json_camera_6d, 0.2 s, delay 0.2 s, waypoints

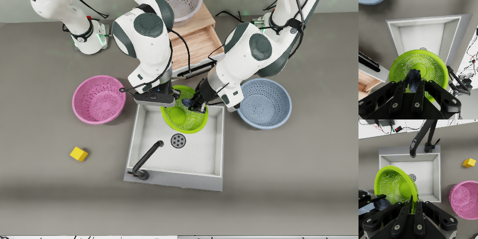R -58 -58 799, 4 46 89, -99 -9 9, 11. L 49 -56 803, -42 34 84, -15 89 -43, 32. Camera 1026, -4 -34 -94
{"right": {"position": [-0.058, -0.058, 0.799], "rotation": [-0.119, 0.883, -0.454, -0.992, -0.089, 0.087], "gripper": 0.011}, "left": {"position": [0.049, -0.056, 0.803], "rotation": [0.894, 0.309, 0.324, -0.150, 0.888, -0.434], "gripper": 0.032}}

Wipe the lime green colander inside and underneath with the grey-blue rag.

{"right": {"position": [-0.058, -0.061, 0.800], "rotation": [-0.123, 0.887, -0.445, -0.992, -0.092, 0.092], "gripper": 0.000}, "left": {"position": [0.032, -0.039, 0.816], "rotation": [0.885, 0.297, 0.359, -0.120, 0.890, -0.441], "gripper": 0.000}}
